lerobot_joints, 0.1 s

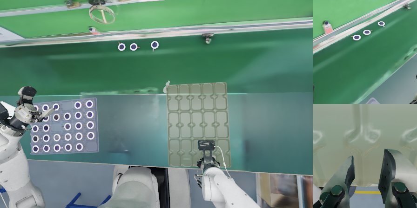R joints -99 36 67 -141 36 32 28, 235 -332 24, 14 0 -99, 2 -100 1, 28. L joints 82 -45 -103 -102 22 -35 -38, 519 311 301, 76 -64 -11, -64 -77 0, 126. Camera 453 -205 835, 6 15 -99, 0 -99 -15
{"right_j1.pos": -99.3, "right_j2.pos": 35.8, "right_j3.pos": 67.3, "right_j4.pos": -141.1, "right_j5.pos": 35.9, "right_j6.pos": 32.0, "right_j7.pos": 27.5, "right_grip.pos": 22, "left_j1.pos": 82.0, "left_j2.pos": -45.1, "left_j3.pos": -102.7, "left_j4.pos": -102.4, "left_j5.pos": 22.0, "left_j6.pos": -35.0, "left_j7.pos": -38.4, "left_grip.pos": 100}

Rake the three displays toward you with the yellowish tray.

{"right_j1.pos": -99.6, "right_j2.pos": 35.6, "right_j3.pos": 67.3, "right_j4.pos": -141.1, "right_j5.pos": 35.8, "right_j6.pos": 32.1, "right_j7.pos": 27.3, "right_grip.pos": 19, "left_j1.pos": 82.0, "left_j2.pos": -45.1, "left_j3.pos": -102.7, "left_j4.pos": -102.4, "left_j5.pos": 22.0, "left_j6.pos": -35.0, "left_j7.pos": -38.4, "left_grip.pos": 100}
